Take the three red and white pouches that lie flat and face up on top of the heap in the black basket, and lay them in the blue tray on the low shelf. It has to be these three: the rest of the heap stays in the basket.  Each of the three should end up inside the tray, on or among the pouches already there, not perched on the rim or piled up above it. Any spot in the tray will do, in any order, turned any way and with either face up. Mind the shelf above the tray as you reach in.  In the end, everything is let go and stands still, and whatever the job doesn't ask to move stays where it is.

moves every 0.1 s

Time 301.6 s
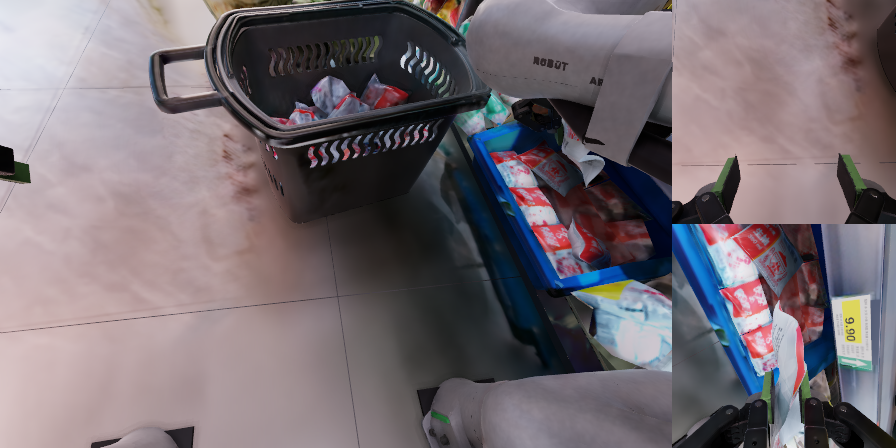C559 R601575342566575497575434490024e577508228 L401577312495588548599498514088e438533166

R526539473503486496490
R525541477502486496490e515515454
R524543480502486496490e514514460
R521542483502486496490
R522543487502487496490
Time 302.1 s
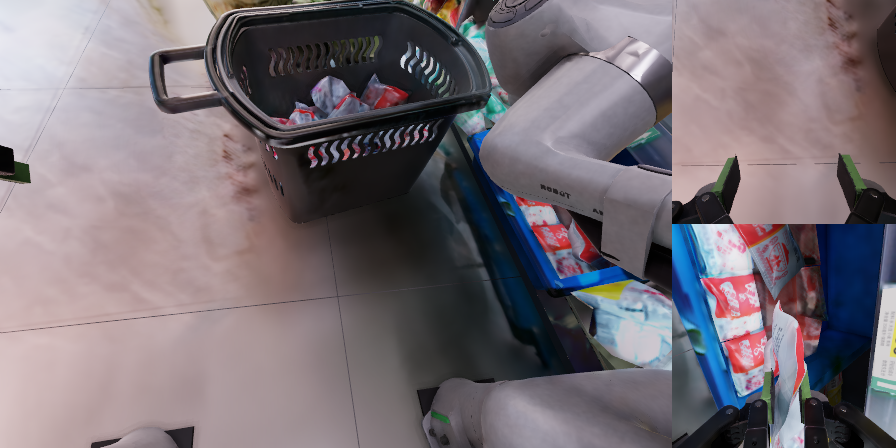C559 R610590337572569506569427502024e579511219 L401577312495588548599498514088e438533166

R523542490503487496490
R523541492503488496490
R528537497504490496490
R532533501504491496490
R533530504504492496490
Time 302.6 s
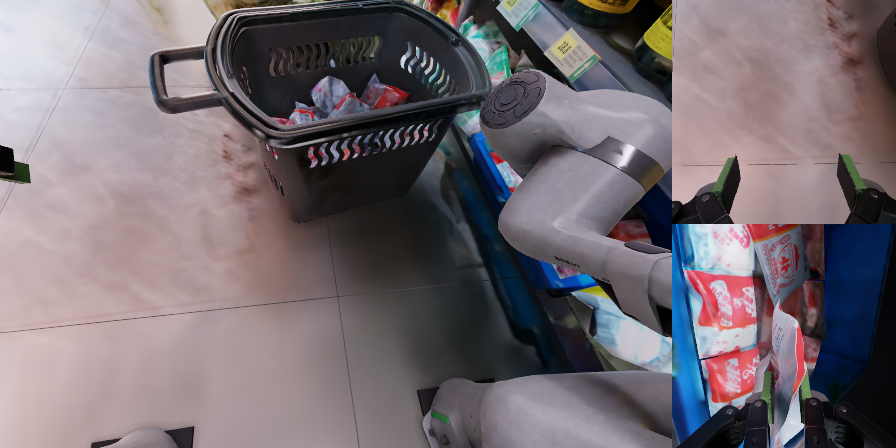C559 R620602337577562515561421512024e579511218 L401577312495588548599498514088e438533166

R535527510503493497490
R536526514502494498490
R536525518501495499490
R537525519501496500490
R538525521501497500490
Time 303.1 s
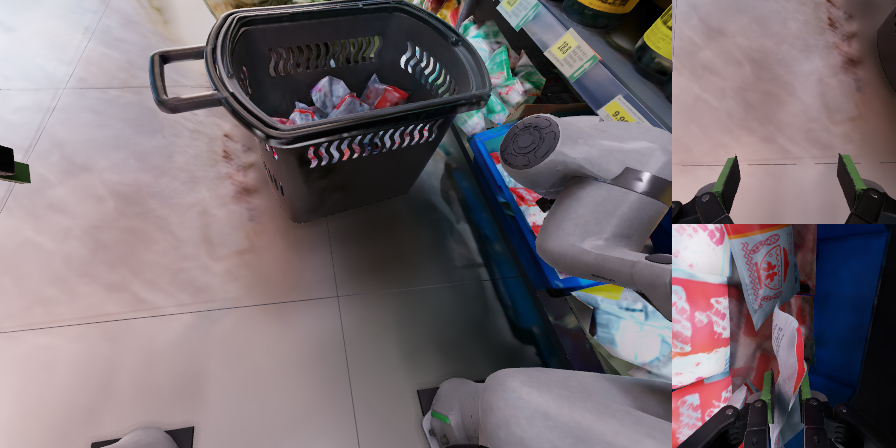C559 R636608341580555524552416518024e578509226 L401577312495588548599498514088e438533166

R537524522
R528523518
R518523513502500503490
R508517508502500503524
R501514504503500504524
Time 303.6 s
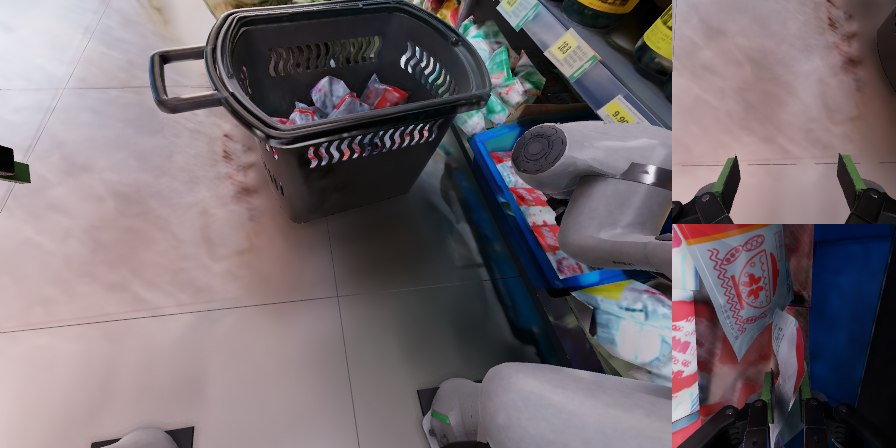C559 R646613347582553524549415519028e580507238 L401577312495588548599498514088e438533166

R497512501503500505524
R496511499503500505514
R496510497503500505500
R497511496502501505500
R497511495502501504500
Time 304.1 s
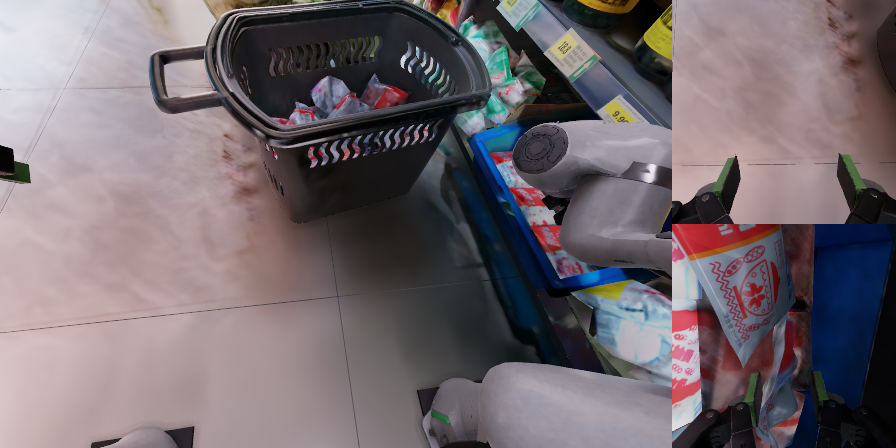C559 R646614348580554526551416518047e580506239 L401577312495588548599498514088e438533166

R498509495501501503500
R498508495
R498505496
R499503498
hold
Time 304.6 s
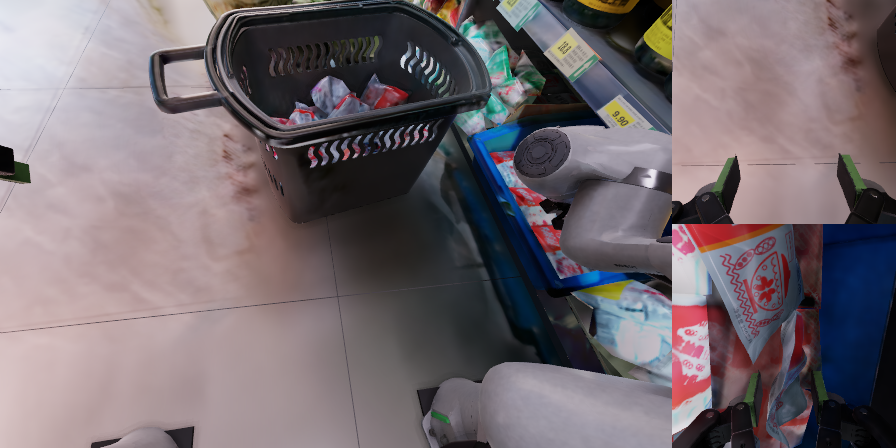C559 R645616347579555525553417517047e580507239 L401577312495588548599498514088e438533166

R491499497
R482498495
R475495492
R471492491
R472488489
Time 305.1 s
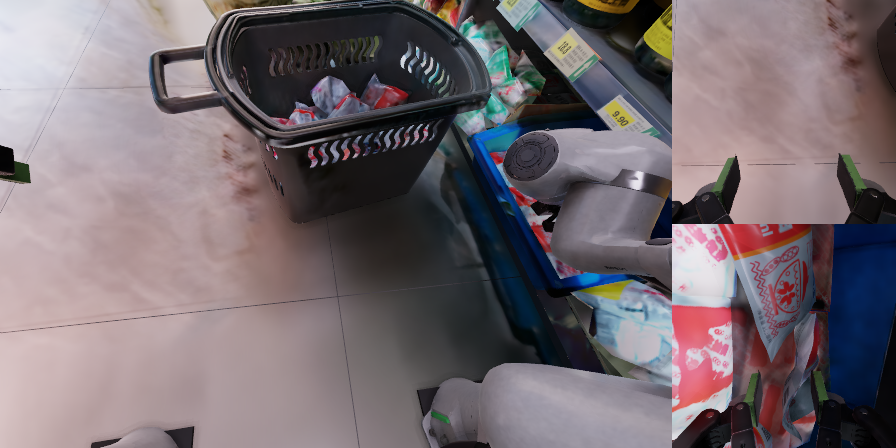C559 R640618347578556526553417518047e580507239 L401577312495588548599498514088e438533166

R479485489
R480478486
R479472484
R482474485
R486478487
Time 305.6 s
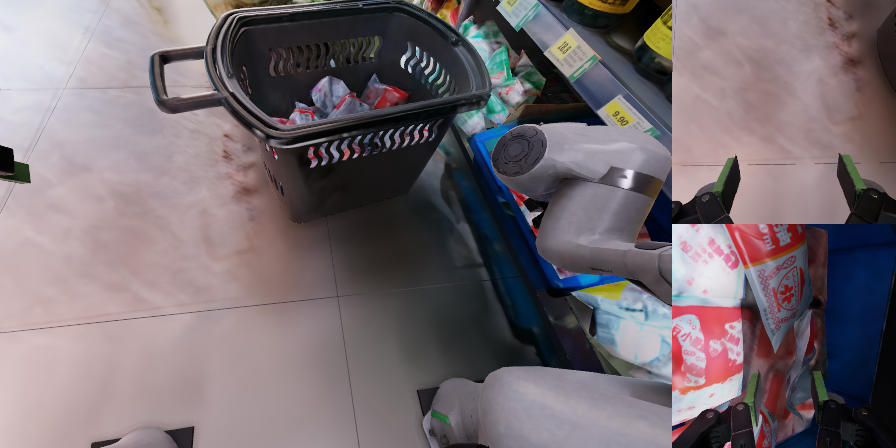C559 R634614346579556526553417516047e579507234 L401577312495588548599498514088e438533166

R491484488
R494489488
R495491489
R495491490
R495491492
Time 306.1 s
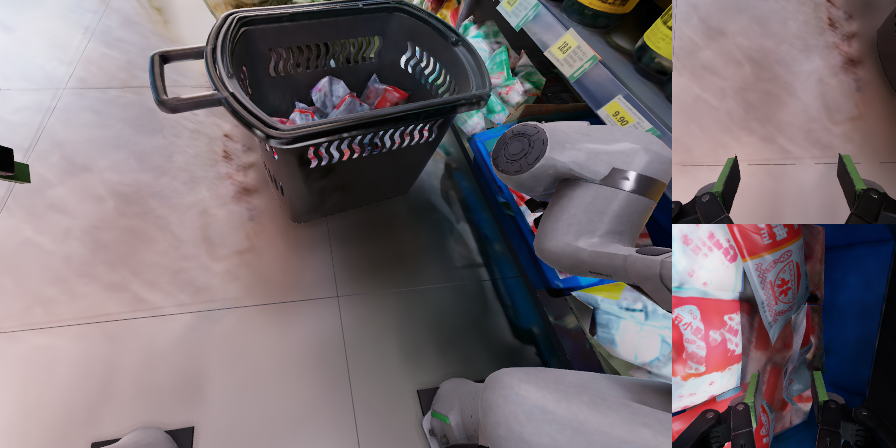C559 R633612344579555525553417516047e578508230 L401577312495588548599498514088e438533166

R496492495
R497495496
R499499498
hold
R501502501
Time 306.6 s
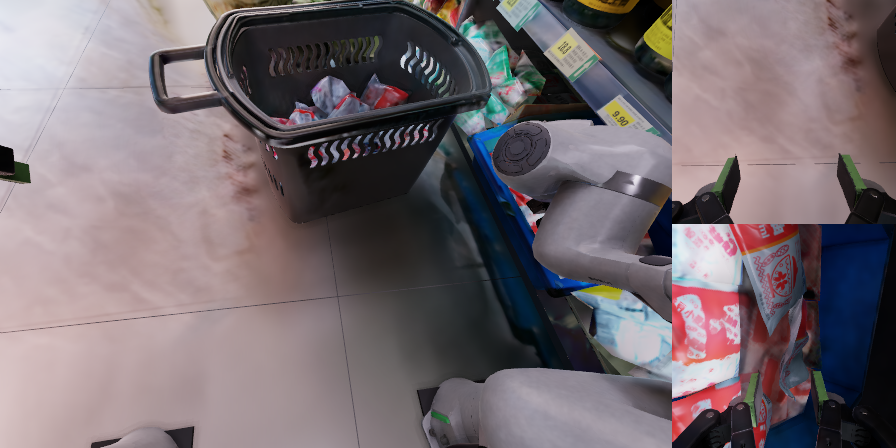C559 R632610342579555526553417517047e578509226 L401577312495588548599498514088e438533166

R501502502
R501501503
R501501503
R501501503
R501501503
R501501503
R501501503
R501501503
R501501503
R501502502
R501502502
R501503501
R500502501
hold
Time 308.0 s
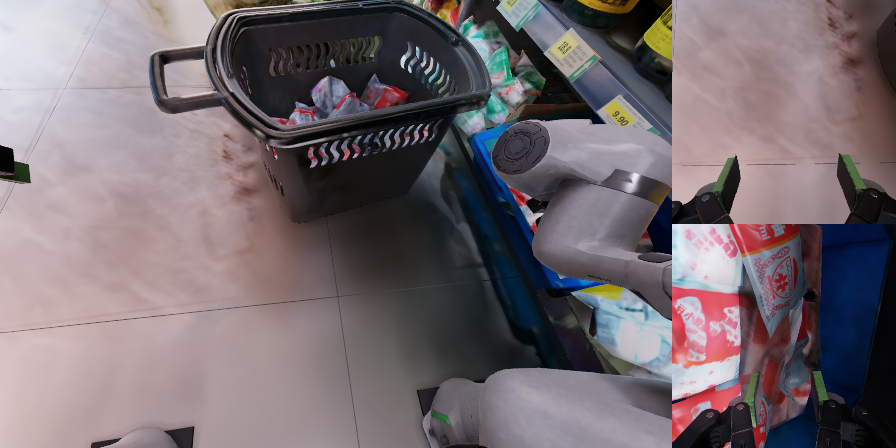C559 R632610343579555525553417517047e578508227 L401577312495588548599498514088e438533166

hold
hold
hold
hold
R487491496501500497540
R473483493502501495540
